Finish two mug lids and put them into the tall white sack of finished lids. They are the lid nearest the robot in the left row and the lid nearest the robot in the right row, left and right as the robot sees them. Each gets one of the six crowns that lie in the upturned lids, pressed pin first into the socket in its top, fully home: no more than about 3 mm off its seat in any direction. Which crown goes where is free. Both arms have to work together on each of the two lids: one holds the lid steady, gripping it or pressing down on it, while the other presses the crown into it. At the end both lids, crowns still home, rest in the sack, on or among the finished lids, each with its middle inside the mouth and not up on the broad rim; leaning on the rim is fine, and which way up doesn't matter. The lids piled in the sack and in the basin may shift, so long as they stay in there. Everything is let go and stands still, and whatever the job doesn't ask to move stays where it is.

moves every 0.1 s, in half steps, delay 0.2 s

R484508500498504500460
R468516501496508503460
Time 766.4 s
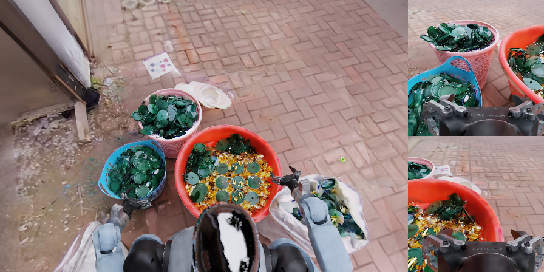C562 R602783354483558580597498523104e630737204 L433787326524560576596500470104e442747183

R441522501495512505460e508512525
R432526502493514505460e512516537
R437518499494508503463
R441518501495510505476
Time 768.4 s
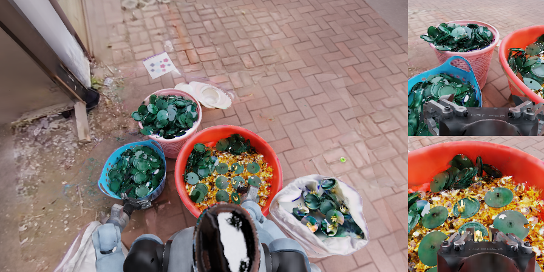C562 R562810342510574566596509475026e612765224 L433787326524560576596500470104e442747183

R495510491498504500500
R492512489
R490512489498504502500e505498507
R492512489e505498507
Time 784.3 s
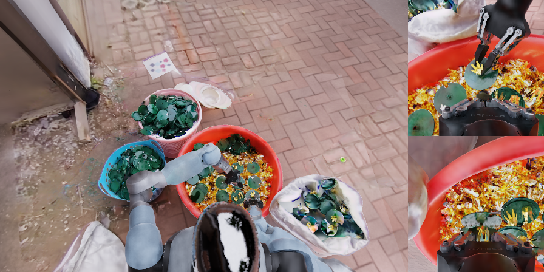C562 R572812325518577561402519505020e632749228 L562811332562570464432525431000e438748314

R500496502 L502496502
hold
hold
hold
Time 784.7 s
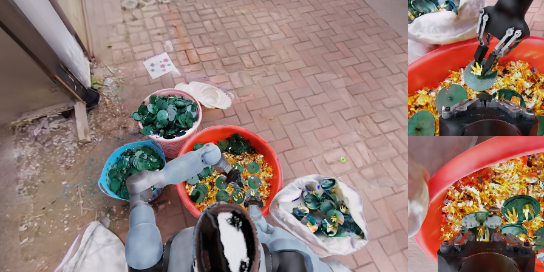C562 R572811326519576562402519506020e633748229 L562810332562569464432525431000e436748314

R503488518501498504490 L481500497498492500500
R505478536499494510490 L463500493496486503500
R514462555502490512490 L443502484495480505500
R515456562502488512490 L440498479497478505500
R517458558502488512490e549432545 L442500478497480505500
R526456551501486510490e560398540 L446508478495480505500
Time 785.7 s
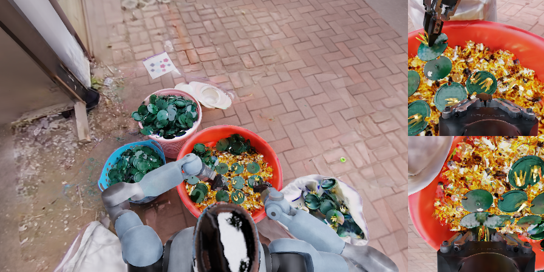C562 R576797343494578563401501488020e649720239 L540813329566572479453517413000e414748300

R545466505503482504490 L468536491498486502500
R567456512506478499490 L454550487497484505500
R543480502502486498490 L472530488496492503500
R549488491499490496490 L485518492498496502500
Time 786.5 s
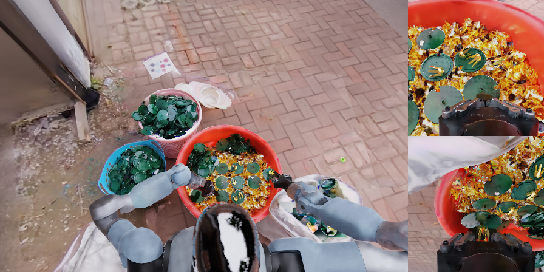C562 R595783345474573563407498464020e645657251 L528824326566574487467513407000e405750288

R550478472504492501490 L499504496
R570476467504492497490 L499502496
R543488479 L499502496
R543494473502500500490 L499504496
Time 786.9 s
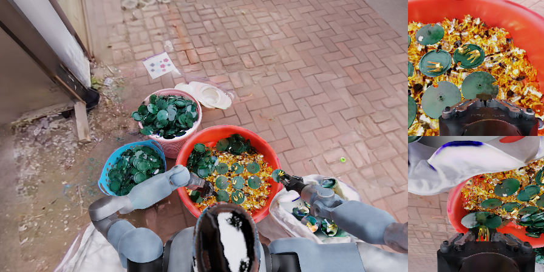C562 R604778341470571564409499458020e640647249 L528824326566574487467513406000e405750287

R544490457504500501490 L499502496
R559492447504502499490e480472487
R535496466
R533500465500504500490
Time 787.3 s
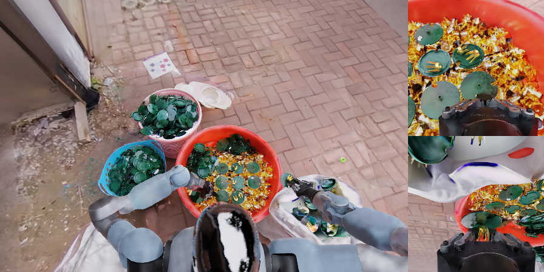C562 R612776333469568566410500457020e636642247 L528824325566574487467512406000e405750287

R537496450502506502490
R547500438502508500490e496496458
R531502461e503508449
R527498466504506501490
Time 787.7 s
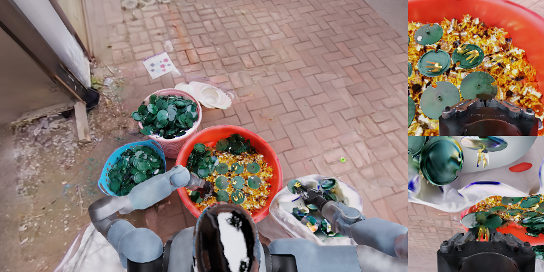C562 R618776326470568567408500460020e634639245 L528824325566574487467512406000e405750287

R535498452504506501490
R547502436502506502490e494500462
R531500461e499508450
R531500465502506500490
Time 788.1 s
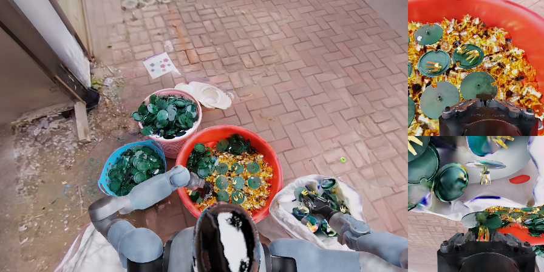C562 R625775315472565570407500463020e634639237 L528824325566574487467512406000e405750287

R533498453504506501490
R544500441502506500490e494504460
R543506447502506500490e499514452
R540510458502506502490
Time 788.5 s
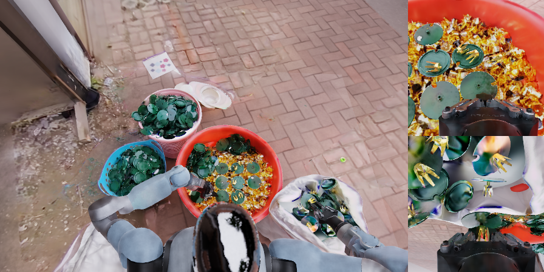C562 R631775307474564573406500466020e634640231 L528824325566574487467512406000e405750287

R529520465
R525526476500504500490e511530464
R518530485e513536462
R515532490
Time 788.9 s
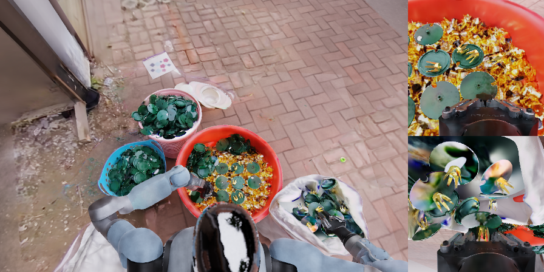C562 R638779299476563574405500469020e635645224 L528824325566574487467512406000e405750287

R515532492
R513532492e513534478
R509518495500500500522e504524475
R506504499502500500522
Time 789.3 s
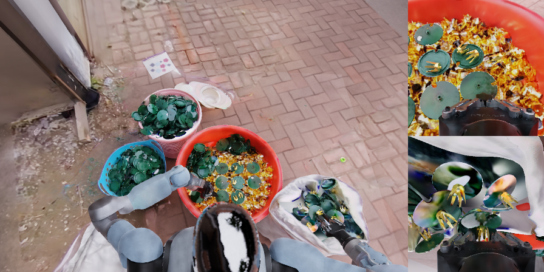C562 R640785297476563574405500469020e638650221 L528824325566574487467512406000e405750287

R502502500500500500518
R500502498500500500506
hold
hold
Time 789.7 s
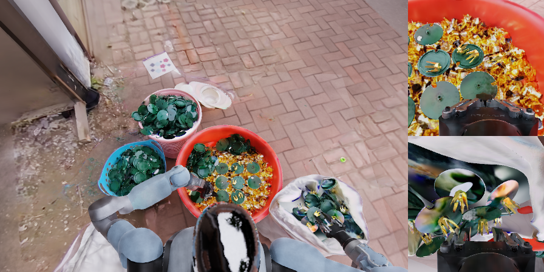C562 R641785297476562575405500469040e638652218 L528824325566574487467512406000e405750287

hold
R503486495
R504470489
R503454492e462474451
R495452495e457478442
R496454501
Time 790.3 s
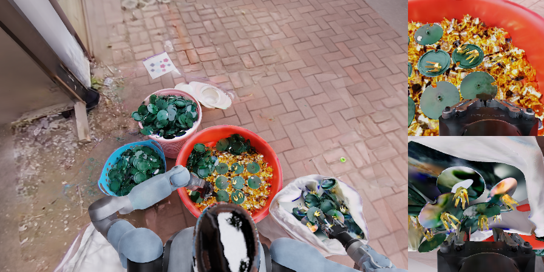C562 R641781295476563574405500469040e635649215 L528824325566574487467512406000e405750287

R496466501
R493476507e473502457
R487484510e476512449
R488482516
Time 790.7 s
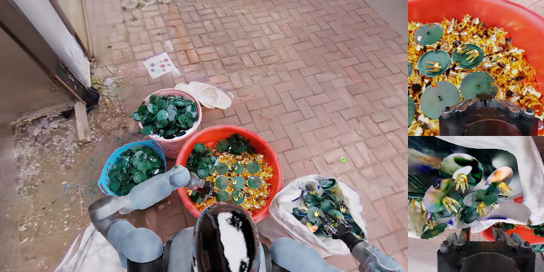C562 R640774294476563574405500469040e629647208 L528824325566574487467512406000e405750287

R489488510
R491490509e485514468
R493490507e484518460
R493488509
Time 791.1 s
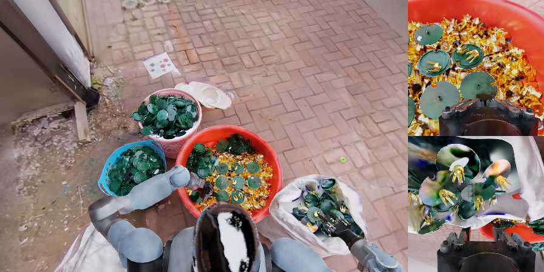C562 R639772296476563574405500469040e626648202 L528824325566574487467512406000e405750287

R493490507
R495492505
R498496502e491508483
Re494508485
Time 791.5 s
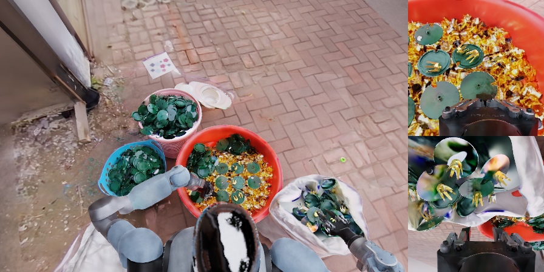C562 R637770298476562575405500469040e624650198 L528824325566574487467512406000e405750287

hold
hold
hold
hold
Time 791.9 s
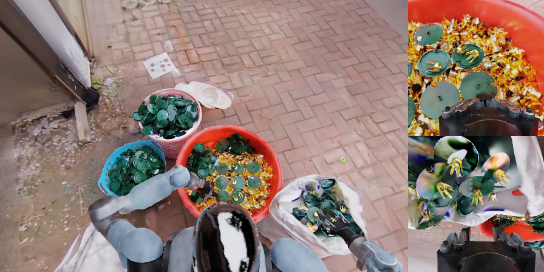C562 R637770298476562575405500469040e624651196 L528824325566574487467512406000e405750287

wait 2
R483502519498500500485
R465506539498500500485
R449506554500498500490
R448508556
R448506556
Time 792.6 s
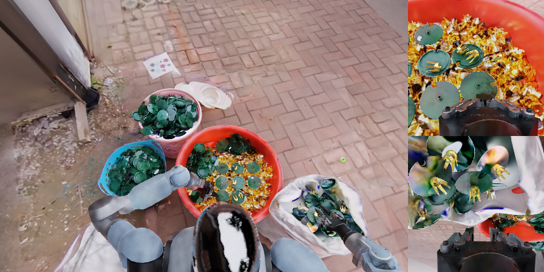C562 R633771304477563574405500470026e626652198 L528824325566574487467512406000e405750287

R446506557498496502500
R446506557e532510536
R448506558e532512540
R465506534
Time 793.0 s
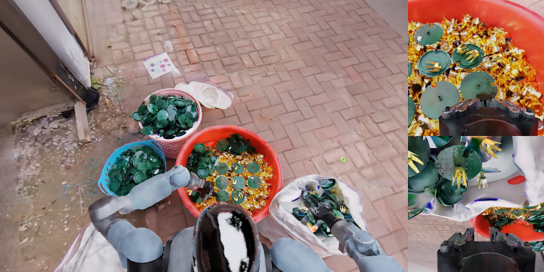C562 R623773316476563573405499469026e631655202 L528824325566574487467512406000e405750287

R463504536498498500500
R458510547
R441508555
R463504536
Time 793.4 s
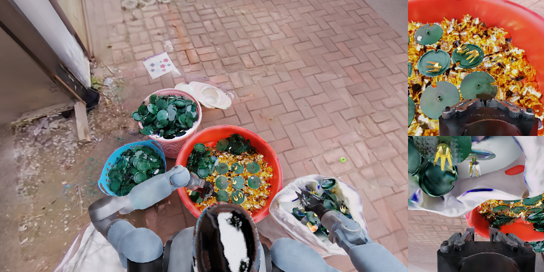C562 R615775324476565572405499469026e636659208 L528824325566574487467512406000e405750287

R460510532498498500500
R453520537
R436520544498496502500e536538555
R459512526e522522539
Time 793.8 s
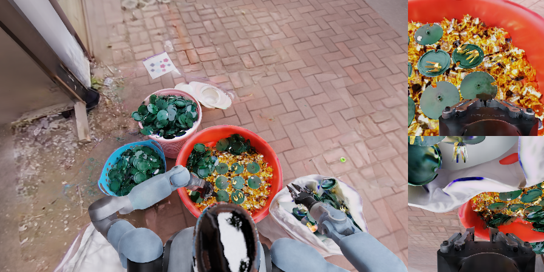C562 R608778330476566571405499469026e641664213 L528824325566574487467512406000e405750287

R460520518498498500500
R451532521496498499500
R433536524494496503500
R460522516
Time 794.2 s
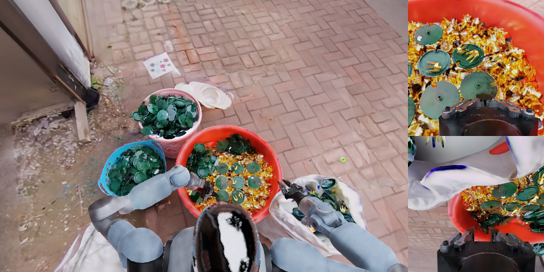C562 R599782336475567570405498468026e647671222 L528824325566574487467512406000e405750287

R463526510498498500500
R454538507496498499500
R440548503494498501500
R460530502
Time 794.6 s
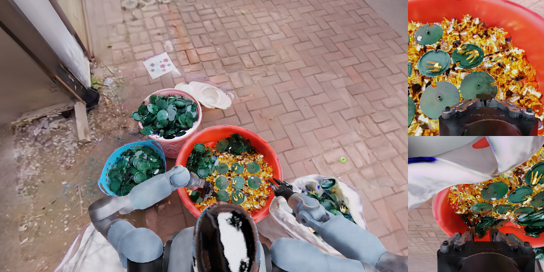C562 R590789339474569568406497467026e651679230 L528824325566574487467512406000e405750287

R460532500496498501500
R454544501494498501500
R443550496492496501500
R467534499
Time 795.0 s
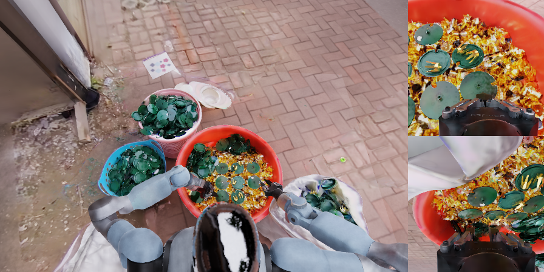C562 R578797340473571565406495466026e653690240 L528824325566574487467512406000e405750287

R466532489
R459542480496498501500
R445550472492496501500
R470532486
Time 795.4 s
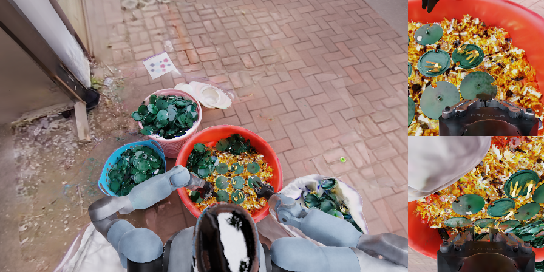C562 R571804338472572563406495465026e654697247 L528824325566574487467512406000e405750287

R478524475496500501500
R481522468
R474520463496498501500
R479516471
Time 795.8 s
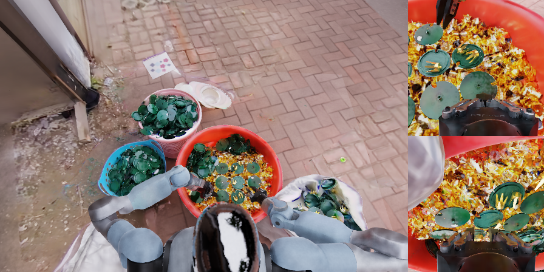C562 R565810334472574561407494465026e653703252 L528824325566574487467512406000e405750287

R485512478e497516496
R490508487e499512494
R493504491498500500500
R493504491
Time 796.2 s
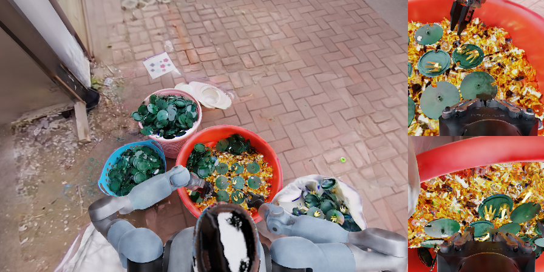C562 R562813328471575559407493464026e653706252 L528824325566574487467512406000e405750287

R490506489
R490506487498498500500
R492506487
R490506487
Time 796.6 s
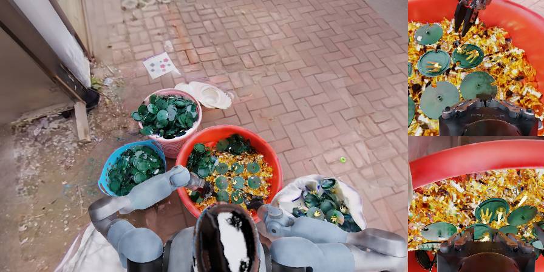C562 R561814326471576559407493464026e653707252 L528824325566574487467512406000e405750287

R493504491
R495502497
hold
hold
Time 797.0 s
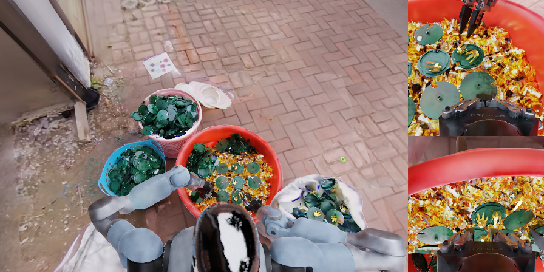C562 R560815324471576558407492463026e652709252 L528824325566574487467512406000e405750287

R494512511
R489522520500498502500
R491522522
R497518521
R496514517
